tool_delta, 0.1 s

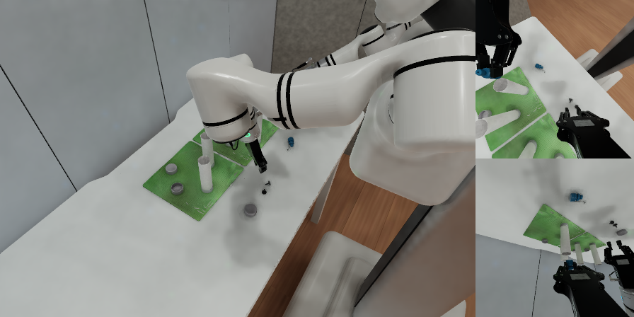R 82 577 771, -82 57 -2, 6 5 -100, 19. L 60 661 593, 24 96 12, 40 2 -92, 26. Camera 747, 0 73 68, 100 0 0

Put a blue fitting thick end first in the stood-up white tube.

R502496503499485503489 L504507509496498508501
